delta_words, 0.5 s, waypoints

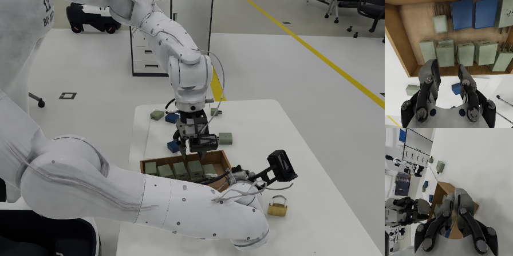R 133 540 589, 18 39 90, 44 79 -43, 0. L -1 535 661, 3 99 -15, -98 0 -19, 40. Camera 612, 0 55 83, 100 0 0

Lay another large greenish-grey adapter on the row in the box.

R left 5 down 8 near 2 tipnear 1 tipleft 1 L left 43 up 3 away 109 tipnear 3 cw 12
